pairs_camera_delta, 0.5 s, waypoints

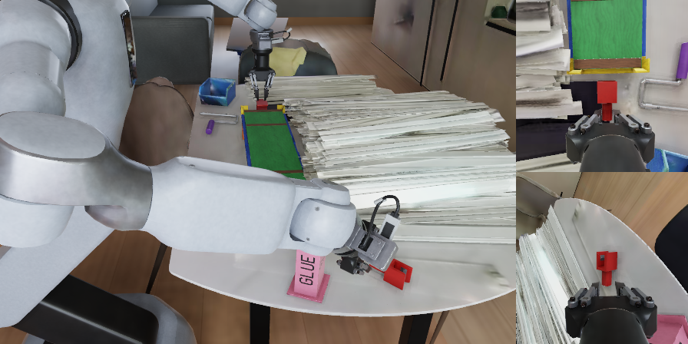R 217 166 859, 45 38 81, -48 87 -14, 31. L 11 -240 1575, -1 88 48, -100 3 -8, 20. Camera 604, 1 -88 -48

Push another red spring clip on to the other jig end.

R: position x=+17 y=+14 z=+31 rotation rx=+0.8 ry=+0.6 rz=+0.3 grip=+1 | L: position x=+0 y=+0 z=+0 grip=-14
